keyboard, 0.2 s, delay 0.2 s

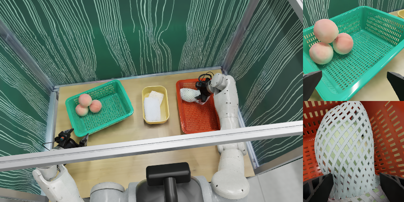R 257 1160 654, -34 90 27, 26 -19 95, 55. L -392 1054 369, 25 56 79, 95 2 -32, 80. Camera 1231, -2 89 46, 100 2 0

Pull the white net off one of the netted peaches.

R> a2 f2 s1 x42 L> a1 f1 s1
